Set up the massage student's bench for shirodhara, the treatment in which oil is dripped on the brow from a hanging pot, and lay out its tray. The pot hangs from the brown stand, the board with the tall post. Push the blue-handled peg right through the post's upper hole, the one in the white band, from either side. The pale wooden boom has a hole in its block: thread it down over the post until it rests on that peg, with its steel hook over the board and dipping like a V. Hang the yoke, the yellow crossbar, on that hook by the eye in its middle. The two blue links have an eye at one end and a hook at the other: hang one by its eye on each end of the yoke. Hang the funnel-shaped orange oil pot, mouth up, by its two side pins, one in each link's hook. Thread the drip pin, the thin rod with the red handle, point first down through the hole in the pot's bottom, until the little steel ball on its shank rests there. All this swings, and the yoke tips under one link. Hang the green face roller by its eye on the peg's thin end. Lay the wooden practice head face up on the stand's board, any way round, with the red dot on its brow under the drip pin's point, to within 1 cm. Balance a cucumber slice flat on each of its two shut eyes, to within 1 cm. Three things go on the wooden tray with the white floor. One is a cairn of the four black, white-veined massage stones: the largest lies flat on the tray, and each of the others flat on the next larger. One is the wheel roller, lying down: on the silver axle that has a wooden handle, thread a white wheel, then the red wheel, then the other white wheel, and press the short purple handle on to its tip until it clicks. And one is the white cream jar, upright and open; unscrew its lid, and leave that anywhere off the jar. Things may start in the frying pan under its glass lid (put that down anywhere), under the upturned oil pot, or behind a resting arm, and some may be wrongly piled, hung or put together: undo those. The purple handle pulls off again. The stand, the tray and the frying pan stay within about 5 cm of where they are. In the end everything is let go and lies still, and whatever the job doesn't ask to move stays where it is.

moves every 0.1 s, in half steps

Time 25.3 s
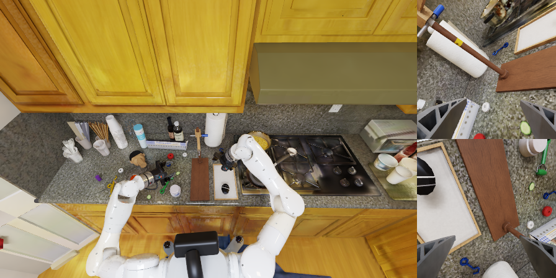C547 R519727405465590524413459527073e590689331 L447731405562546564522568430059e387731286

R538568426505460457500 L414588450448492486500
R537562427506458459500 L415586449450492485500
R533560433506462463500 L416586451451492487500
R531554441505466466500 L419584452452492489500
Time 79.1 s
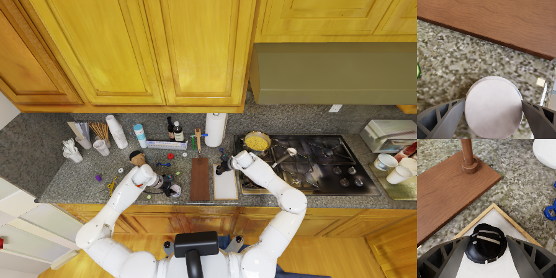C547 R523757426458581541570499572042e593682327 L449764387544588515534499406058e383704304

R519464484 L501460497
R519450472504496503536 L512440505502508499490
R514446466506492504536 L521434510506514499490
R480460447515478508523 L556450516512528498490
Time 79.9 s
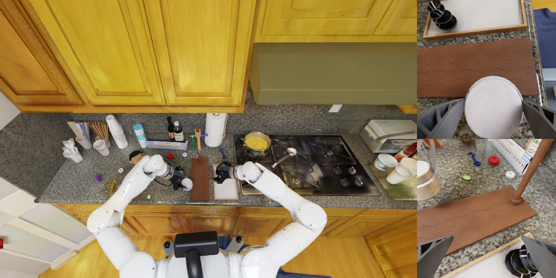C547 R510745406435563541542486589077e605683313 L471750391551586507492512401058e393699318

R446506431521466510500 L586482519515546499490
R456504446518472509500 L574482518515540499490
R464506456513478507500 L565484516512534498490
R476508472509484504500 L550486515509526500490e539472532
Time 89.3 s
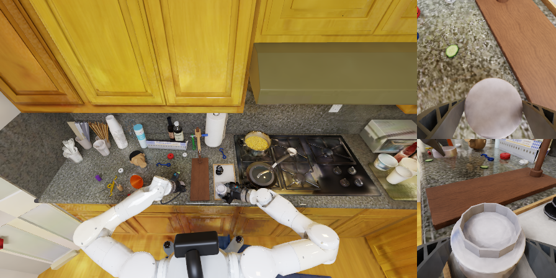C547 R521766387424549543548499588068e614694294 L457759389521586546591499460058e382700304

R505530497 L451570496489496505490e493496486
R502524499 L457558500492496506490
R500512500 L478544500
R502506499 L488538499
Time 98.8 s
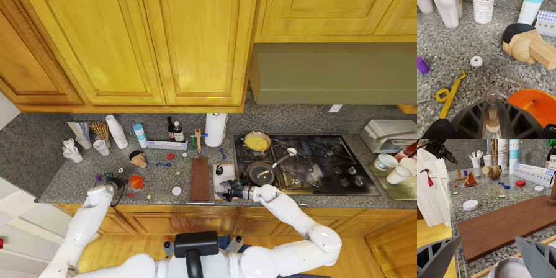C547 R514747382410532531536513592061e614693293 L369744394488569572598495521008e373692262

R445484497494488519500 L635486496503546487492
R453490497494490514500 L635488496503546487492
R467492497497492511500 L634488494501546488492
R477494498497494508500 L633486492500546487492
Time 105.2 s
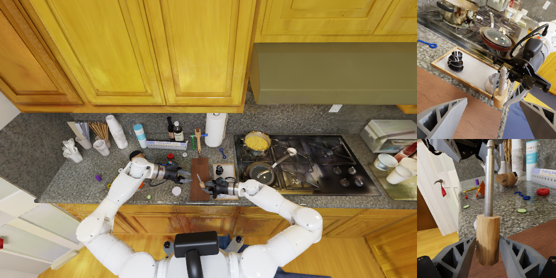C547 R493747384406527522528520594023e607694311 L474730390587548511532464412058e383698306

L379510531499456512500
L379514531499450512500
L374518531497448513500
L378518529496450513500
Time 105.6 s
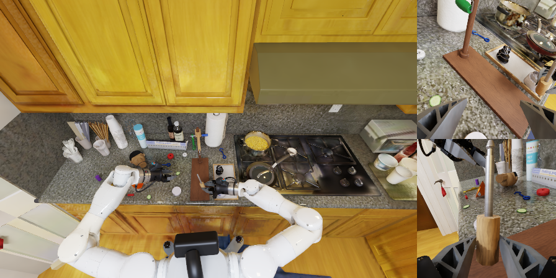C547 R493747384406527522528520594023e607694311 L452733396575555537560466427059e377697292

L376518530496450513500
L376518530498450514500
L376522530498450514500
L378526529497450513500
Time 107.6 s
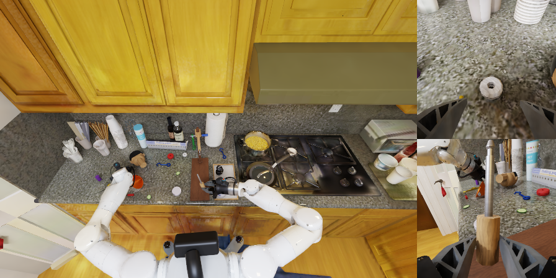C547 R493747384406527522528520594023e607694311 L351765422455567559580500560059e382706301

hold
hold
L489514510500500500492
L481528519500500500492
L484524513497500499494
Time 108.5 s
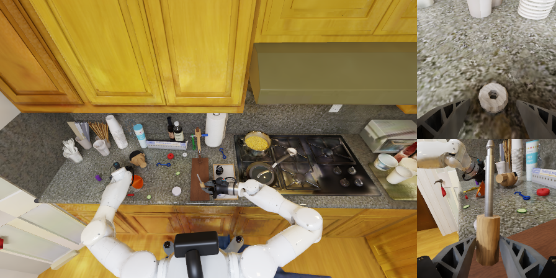C547 R493747384406527522528520594023e607694311 L346771427456568558580500560051e385708306

L495508507
L494510510
L494512510
L493510508
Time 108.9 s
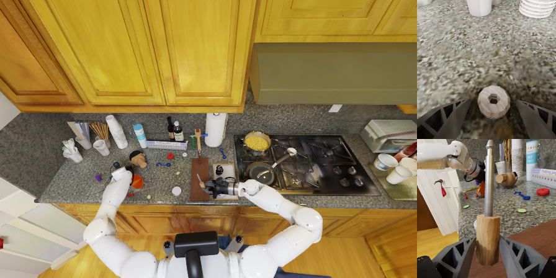C547 R493747384406527522528520594023e607694311 L345773428456568558580500560051e386709308

L495508507
L496508509
L496506505500500500460
L498504501500500500460
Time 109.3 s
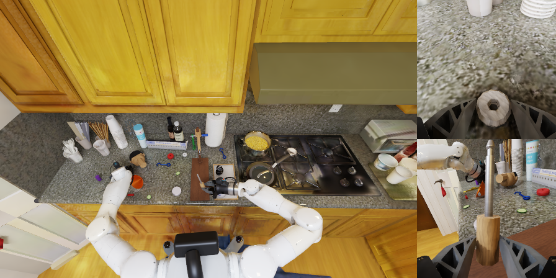C547 R493747384406527522528520594023e607694311 L344773429456568559580500560036e388709310

L502504499500500500462
L502504499500500500466
L502504499500500500466
L502504499500500500466
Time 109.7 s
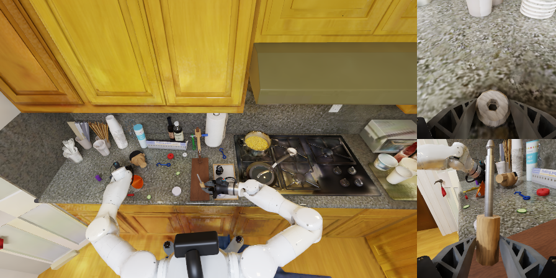C547 R493747384406527522528520594023e607694311 L344773430455567559580500561035e387709309

L502504499
L502504499
L502504499
L502504499
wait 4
L502478499
L502454499
L519430497501508497490
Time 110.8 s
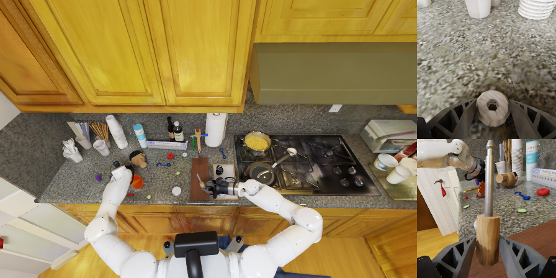C547 R493747384406527522528520594023e607694311 L345770429457569558580501559035e386708308

L535420493504516495490
L578432485505530493490
L612444476505542488490
L632452472506550486490
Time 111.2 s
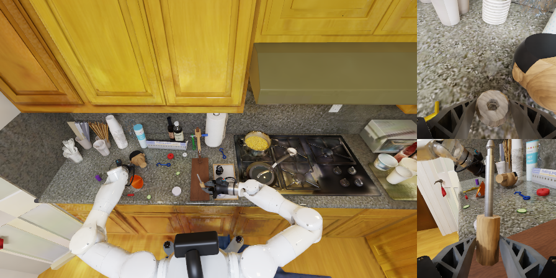C547 R493747384406527522528520594023e607694311 L363759425476570568592493539035e379703297

L630452469506550486490
L629454467504550487490
L628452468505548488490
L624450470507548487490
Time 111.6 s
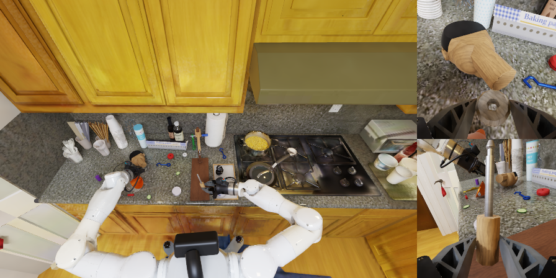C547 R493747384406527522528520594023e607694311 L390752418509569572598483504035e375699287

L627450471506548486490
L623450468504548487490
L624450470507548487490
L620450470507546487490
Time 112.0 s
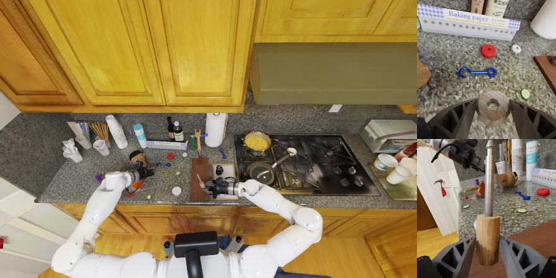C547 R493747384406527522528520594023e607694311 L417744411541565565591473470035e375698285

L621452469504548487490
L627450471506548486490
L623450473506546486490
L622452471504548487490e517516550
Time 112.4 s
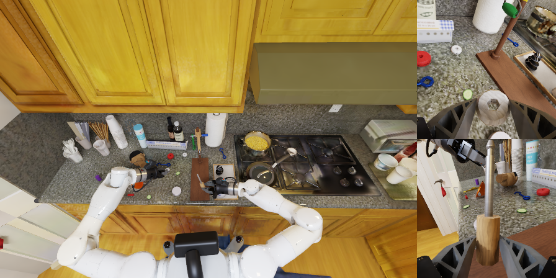C547 R493747384406527522528520594023e607694311 L443735404567558547572466440035e377699292

L624454470504548487490e522516561
L623452473506546486490
L619454473506546486490
L609460475504542487490
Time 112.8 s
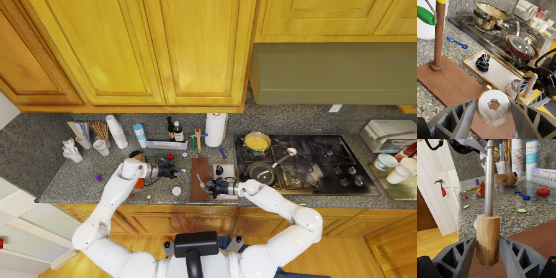C547 R493747384406527522528520594023e607694311 L469727397585549522543461419035e383701305

L595466480503536489490
L573470485504528494490
L559474488504524494490
L539480493504516494490
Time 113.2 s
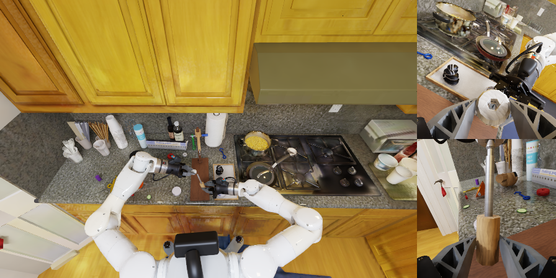C547 R493747384406527522528520594023e607694311 L484723392590543505523461411035e389701315

L528488497503510496490
L512492501
L503494501e502486504
L496494502e497488499
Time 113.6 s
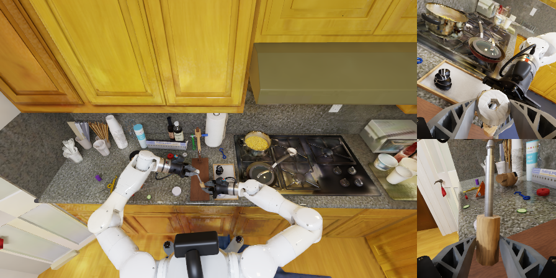C547 R493747384406527522528520594023e607694311 L487722392591542501520461410035e391700317

L494496505
L496496505
L496496505
L496494502
L496494502
L496494502
L496494502
L496496502
L496496502
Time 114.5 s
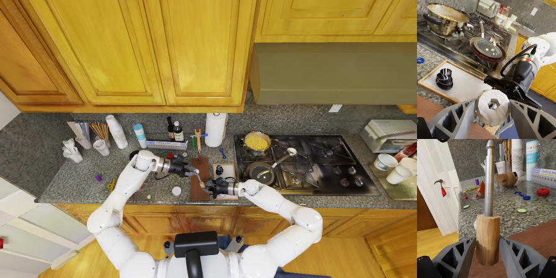C547 R493747384406527522528520594023e607694311 L487722392590543502520461410035e391699317

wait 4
L500500500502500504490
L500502500503502505490
L501504497503502505490
L504508495501502506490
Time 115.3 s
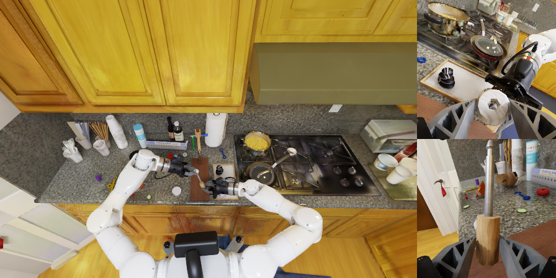C547 R493747384406527522528520594023e607694311 L486722392589545502521463409035e391699317

L506512495
L507512496
L507514496
L506516495
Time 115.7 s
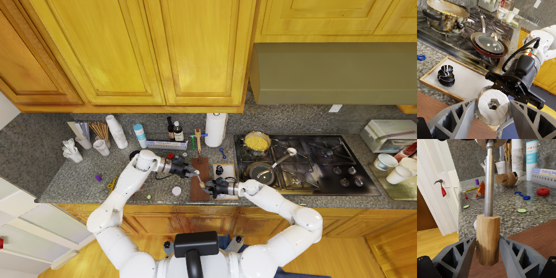C547 R493747384406527522528520594023e607694311 L487724391588547502521464409035e391699317

L506516495e495494494
L506518495e495494494
L503518496
L503514496
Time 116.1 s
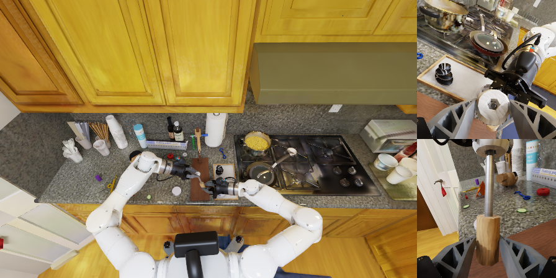C547 R493747384406527522528520594023e607694311 L488726390588547502521464409035e391698317

L503514496
L503516496
L504518495
L504518495
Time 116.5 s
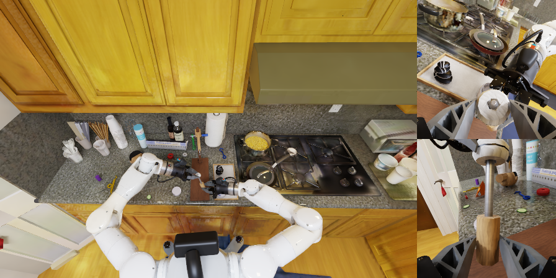C547 R493747384406527522528520594023e607694311 L489728390588547502521464409035e390699316

L504518495
L503516496
L504518494
L503518496
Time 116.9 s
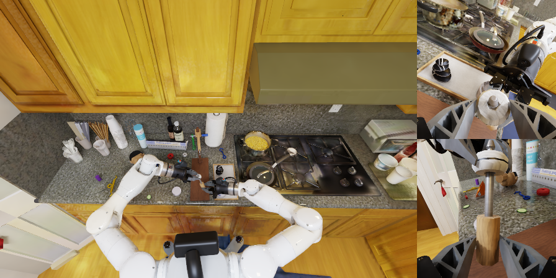C547 R493747384406527522528520594023e607694311 L490730389588547502521464409035e390700316

L504518495
L504518495
L504520494
L503516496
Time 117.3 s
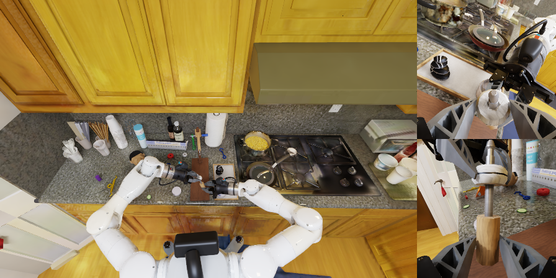C547 R493747384406527522528520594023e607694311 L491733388588547502521464409035e390701315

L503518496
L504518495
L504520494
L503518496
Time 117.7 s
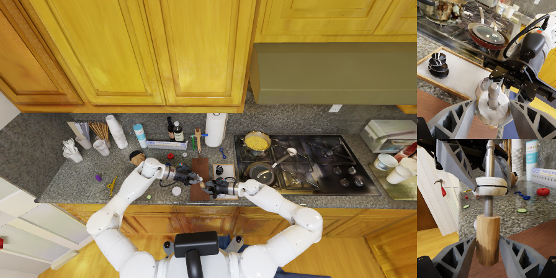C547 R493747384406527522528520594023e607694311 L491736387588547502521464409035e390702315

L504518495
L504520495
L503516496
L501510497
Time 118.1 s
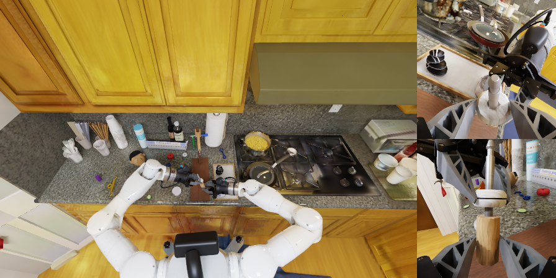C547 R493747384406527522528520594023e607694311 L492738386588547501521464409035e390703314

L500506500
L500504500
L500504500
L500504500
L500504500
L500504500
L498504501
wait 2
L498502501500498500517
L498502501500498500517
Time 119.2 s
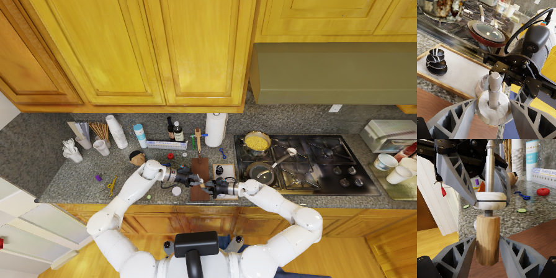C547 R493747384406527522528520594023e607694311 L492739387588547502521464409042e389703314

L498502501500500500514
L504498498
L504498498
L504498498
L504498498
L504498498
L504498498
L504498498
L504498498
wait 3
L481488498
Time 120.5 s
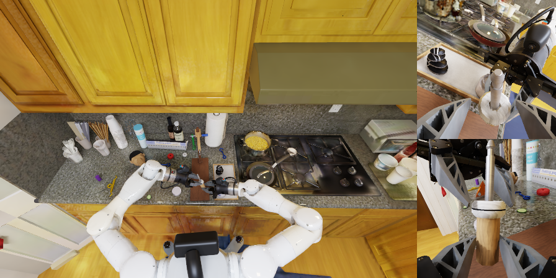C547 R493747384406527522528520594023e607694311 L492739386589546501521463409049e389703314

L461478498
L441474508501496502514
L437476512501494502514
L429498541502478508508
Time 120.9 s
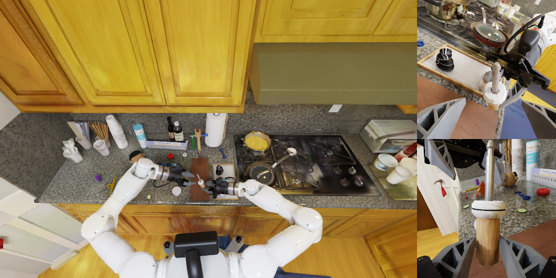C547 R493747384406527522528520594023e607694311 L481735388588548505525464410062e386701310

L421520570502462512500
L419536587504452516500
L421546595503448519500
L422550594501446520500
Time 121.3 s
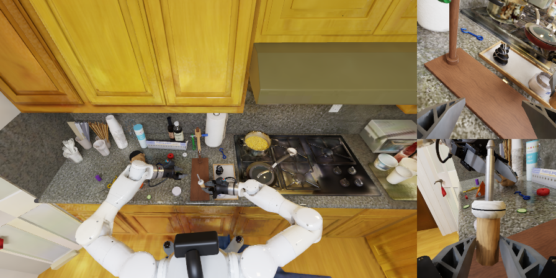C547 R493747384406527522528520594023e607694311 L465743407574558535558472424063e384701306

L423548596503446519500
L422550594503446519500
L427550594503446519500
L430550592503448519500
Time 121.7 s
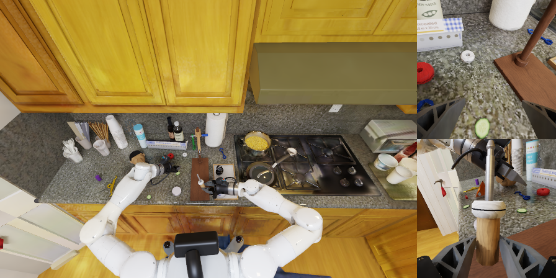C547 R493747384406527522528520594023e607694311 L448753427545565561587484453063e386705309

L427548594502448517500
L434544586501454515500
L440540576503458514500
L451532561501466511500
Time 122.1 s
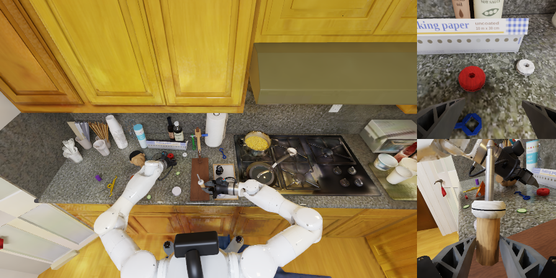C547 R493747384406527522528520594023e607694311 L436760443518567572598495480063e393710316

L459530548500472509500
L469518536501480506500
L479514524500486504500
L486508512501492502500
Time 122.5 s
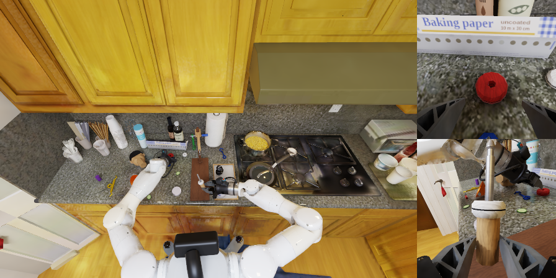C547 R493747384406527522528520594023e607694311 L430764451504567574600500495063e400712322

L495502503
L496502497
L495502498
L493502499
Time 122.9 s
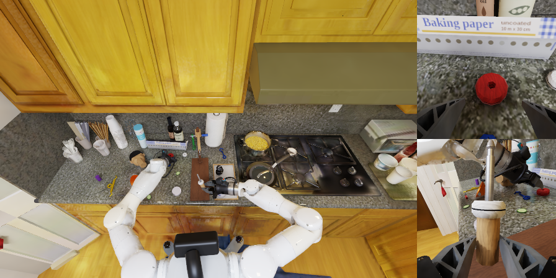C547 R493747384406527522528520594023e607694311 L430765451504567574600500495063e400712323

L493500499
L493500499
L493502499
L496500500
L496500500
L496502500
L496502500
L496500500
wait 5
L497514513
L498526526
L503522519
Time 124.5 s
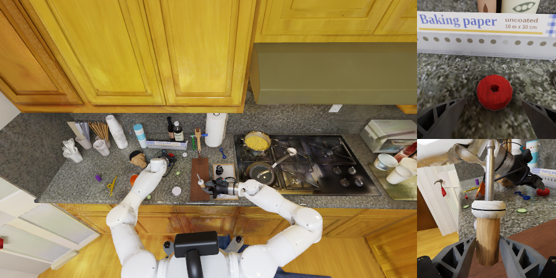C547 R493747384406527522528520594023e607694311 L430768454503567574600500496063e403713324

L502518517
L501516520
L503520519
L499512512
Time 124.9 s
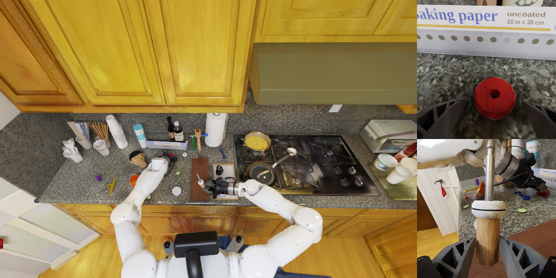C547 R493747384406527522528520594023e607694311 L429771457503567574600500496063e406713327

L500508509
L503508510
L504510512
L504508512
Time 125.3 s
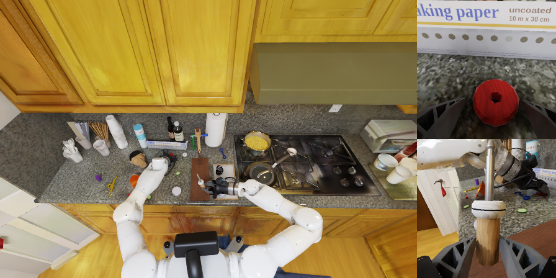C547 R493747384406527522528520594023e607694311 L429773459503567574600500496063e408713328

L501508511
L503508510
L503506505498500501460
L504504503498500501460
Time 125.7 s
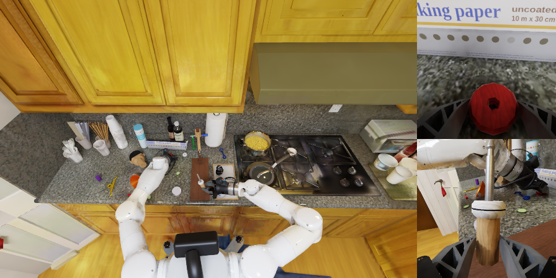C547 R493747384406527522528520594023e607694311 L429773461503567574600500496049e411713329

L504504500500502500460
L504504498500502500460
L501504497500500500460
L499504498500500500460
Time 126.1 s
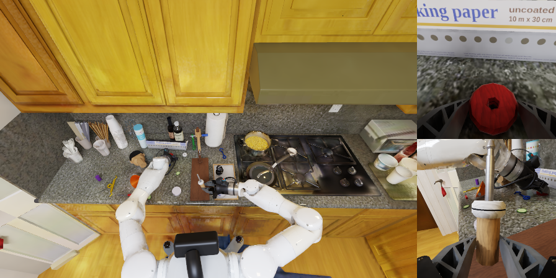C547 R493747384406527522528520594023e607694311 L430773461503567574600500496049e411713329

L499504498
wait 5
L501480497
L501458497
L509432495499502498490
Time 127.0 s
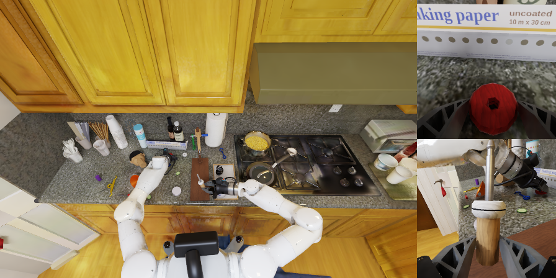C547 R493747384406527522528520594023e607694311 L430770459503568573600500495049e409712329

L518416491500504496490
L540412464500510491490
L559414440498514488490
L572414427494518485490
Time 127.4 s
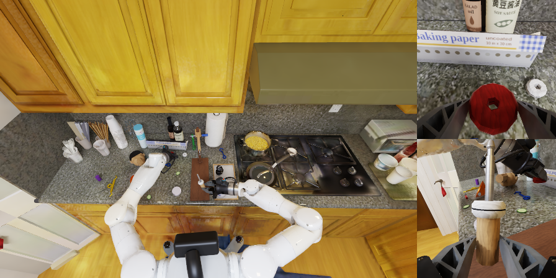C547 R493747384406527522528520594023e607694311 L437756450513571570599493489049e401708324

L580414423494518485490
L575414423496518484490
L576414420496518484490
L572422418495518487490e468462476
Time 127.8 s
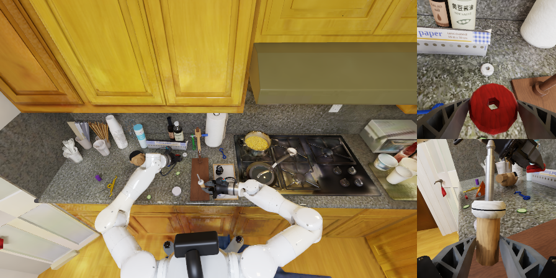C547 R493747384406527522528520594023e607694311 L452742433529572563596480478049e394705319

L577424418497518486490e468456478
L575436414495518487490
L578444411495518487490
L576450411495518487490
